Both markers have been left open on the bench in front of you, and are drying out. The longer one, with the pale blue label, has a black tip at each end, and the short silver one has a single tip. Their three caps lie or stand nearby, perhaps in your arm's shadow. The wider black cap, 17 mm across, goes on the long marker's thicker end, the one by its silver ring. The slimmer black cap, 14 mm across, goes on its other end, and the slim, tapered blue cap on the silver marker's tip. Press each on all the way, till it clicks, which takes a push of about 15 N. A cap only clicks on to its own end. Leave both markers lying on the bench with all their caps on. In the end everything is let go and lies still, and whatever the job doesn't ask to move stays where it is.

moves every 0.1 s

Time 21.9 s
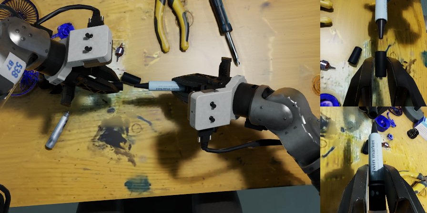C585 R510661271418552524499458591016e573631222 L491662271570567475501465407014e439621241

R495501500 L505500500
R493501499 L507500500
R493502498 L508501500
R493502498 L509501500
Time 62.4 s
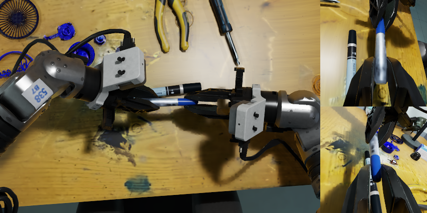C585 R515661264402519507499460592011e568635223 L506663264582555481504463407013e440627238

R502502500 L496501500
R502503500 L497502500
R502503500 L497502500
R502503500 L497502500
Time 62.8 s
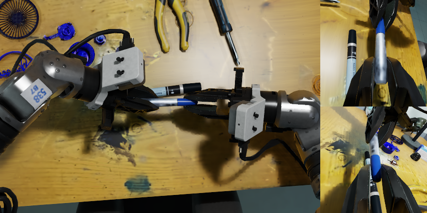C585 R515661264402519507499460592011e568635223 L506663264582555481504463407013e440627238

R502502500 L497502500
R502502500 L497502500
R502502500 L497502500
R503502500 L498502500
R503502500499501498521 L498501500
R503502500499501498521 L498501500
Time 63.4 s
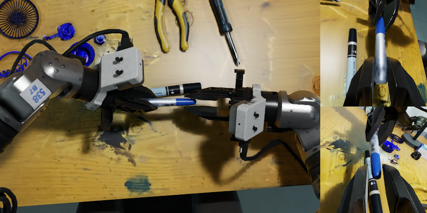C585 R515661264402520508499462592023e568635223 L505663264581556482505463407013e440627238

R501501500499501499515
R497499500 L503499499
L503499499
L502499499
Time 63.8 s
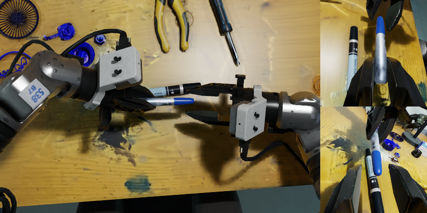C585 R515662264402521508500462592031e569634222 L505663264581556482506462407013e440627238

hold
R505498500
R511496499
R512495499
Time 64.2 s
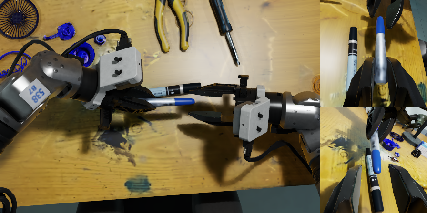C585 R517661264403521508499462592031e569634222 L505663264581556482505462407013e440627237

R511492500 L501505497504500500490
R511489501 L502510495508500499490
R512487501 L501513494511500500490
R511487501 L500513495512500501490
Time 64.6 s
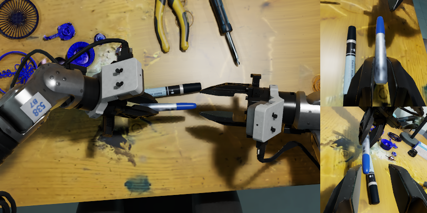C585 R521658264403521508499462592031e572631221 L506666262582555487505470405013e439629234

R510486501 L500513494511501501490
R508485501 L501513494511501501490
R507484502 L500513495510500501490
R507485502 L500512494510500501490
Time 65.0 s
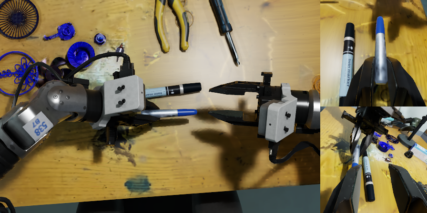C585 R524653264403521508499462592031e575628221 L507670260583556494506481402013e438631231

R506488502 L499509496507501501490
R505489501 L499508497506501501490
R505489501 L499509497506501501490
R506489501 L499511496505501501490
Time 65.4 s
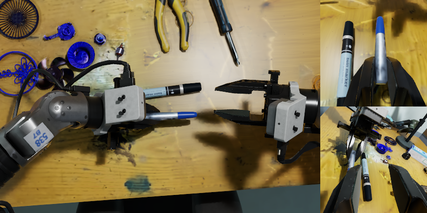C585 R525649264402521508499462592031e577626220 L507672259583556498505488401013e438632228

R506490502 L499510497505501501490
R505491502 L499509497504500501490
R505491502 L500508497504500501490
R505492501 L500507496504501501490
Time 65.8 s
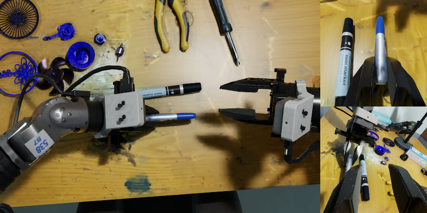C585 R527647264402521508499462592031e578624220 L507674259583556501506494400013e438633227

R505493501 L500507497503501501490
R503495501 L500507496
R502497502 L499508497
R502499501 L499508496
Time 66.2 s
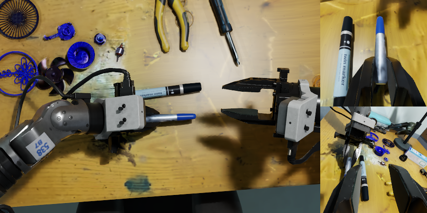C585 R527645264402520507499462592031e579623220 L507676259583556502506496400013e438634226

R502499501 L499508497501501501490
R502499502 L500508496
R502499502 L500508496
R502499501 L500508496
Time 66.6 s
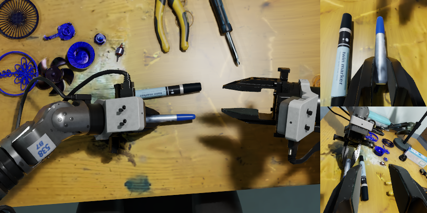C585 R527645264402520508500462592031e579623220 L507677259583556503505497400013e438635226

L499507496
L499507496
L500508496
L500508496501501501490
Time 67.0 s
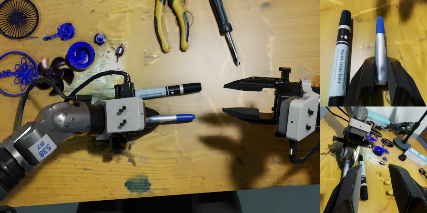C585 R528645264402520508500462592031e579623219 L507679259583555503506497400013e439635226

L500508496
L499507496
L500505496
L500504496
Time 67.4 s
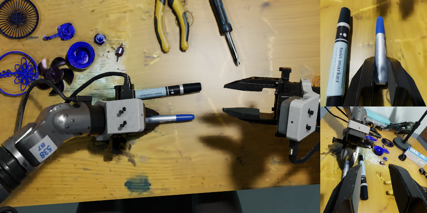C585 R528645264402520508500462592031e579623219 L507680259583556504506499400013e439635225

L500504496
L500504496
L500503496
L500502497
L500502497
L500502498
L500502498
L499502498
L499502499
hold
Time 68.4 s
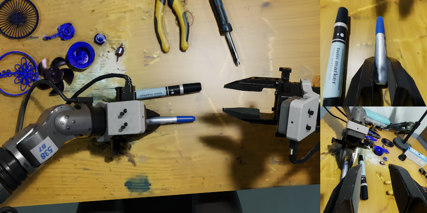C585 R528645264402520508500462592031e579623219 L507680258583556503505499400013e439636225

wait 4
L499501499499500500520
L499501499499500500520
L499501500499500500515
hold
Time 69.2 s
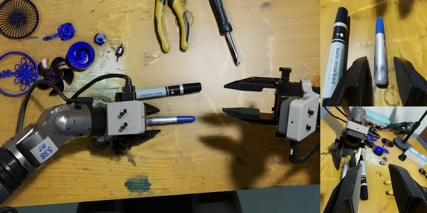C585 R528645264402520508500462592031e579623219 L507680258583555503505499400031e439636225

hold
hold
hold
L490488499
L481476499
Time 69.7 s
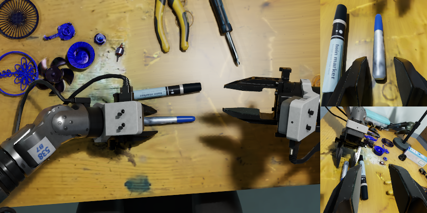C585 R528645264402520508500462592031e579623219 L504680257582558502505497400032e437634225

L473461500
L475447504503500496500
L473443504503500495500
L473442504503500495500
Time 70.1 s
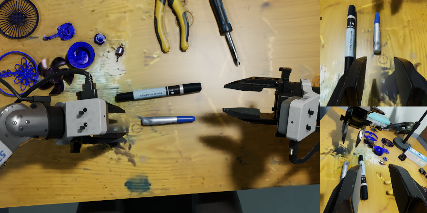C585 R528645264402520508500462592031e579623219 L491667257580560502506495400032e429623221

L486458504503501495500
L499474505504501495500
L505487505504501496500
L503490505504500497500e501503498
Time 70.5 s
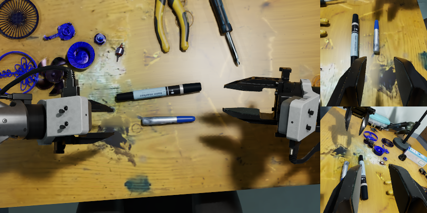C585 R528645264402520508500462592031e579623219 L489660257582558502505495400032e426617220

L503491505504500498500
L502491506504500498500
L501494504503501499500
L501496503
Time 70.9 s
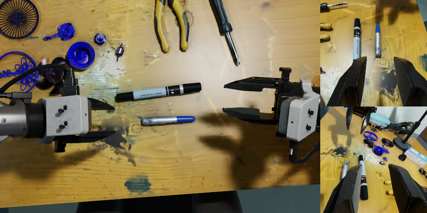C585 R528645264402520508500462592031e579623219 L490659257583556503505498400032e426618219

L500498502
hold
hold
hold
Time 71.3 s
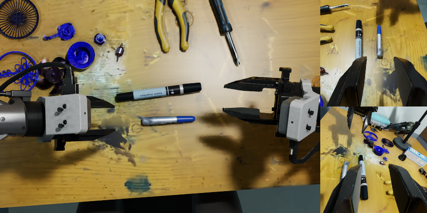C585 R528645264402520508500462592031e579623219 L490658258583556503505499400032e426618219

hold
hold
hold
hold
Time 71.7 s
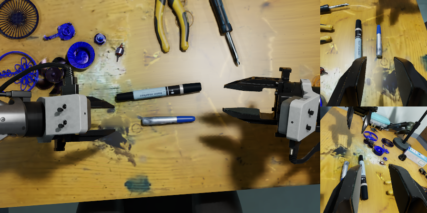C585 R528645264402520508500462592031e579623219 L490658258583556503505498400032e426618219

hold
hold
hold
hold
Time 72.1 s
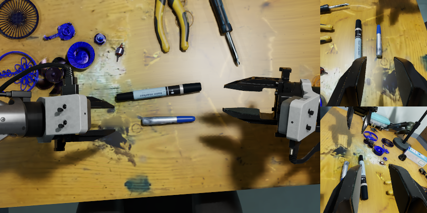C585 R528645264402520508500462592031e579623219 L490658258583556503505498400032e426618219

hold
hold
hold
hold
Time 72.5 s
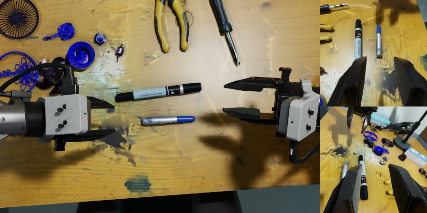C585 R528645264402520508500462592031e579623219 L490658258583556503505498400032e426618219

done
